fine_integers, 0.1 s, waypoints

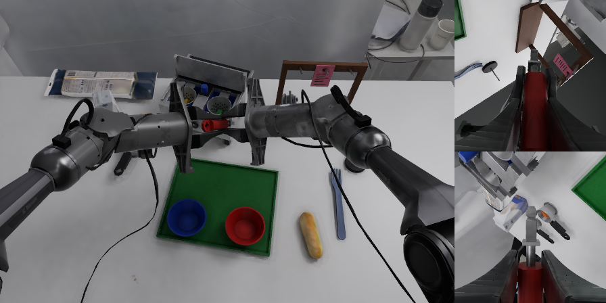R 454 -15 177, 36 76 -54, -78 -7 -62, 19. L 431 11 203, 46 -74 -49, 79 9 61, 19. Camera 39 -18 722, 54 0 -84, 0 -100 0
45355,-1459,17660,-17769,12022,1720,1877,43072,1078,20282,16214,13107,-1435,1874

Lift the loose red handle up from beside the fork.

45237,-1440,17660,-17922,11826,1829,3648,43075,1158,20066,16253,13162,-1396,0
